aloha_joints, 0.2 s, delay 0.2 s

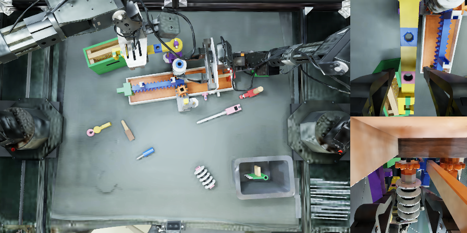R joints -43 32 37 -49 -78 16, 184 -15 93, -12 99 2, -99 -12 1, 40. L joints 30 14 -3 -2 74 20, 217 99 141, 1 -7 -100, -98 -18 0, 42. Camera -5 -7 717, 7 1 -100, 1 -100 0
[0.531, 0.239, -0.044, -0.027, 1.291, 0.347, 0.66, -0.745, 0.551, 0.639, -0.862, -1.360, 0.275, 0.63]

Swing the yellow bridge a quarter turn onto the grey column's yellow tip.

[0.531, 0.241, -0.043, -0.028, 1.290, 0.356, 0.00, -0.746, 0.550, 0.643, -0.866, -1.352, 0.276, 0.00]
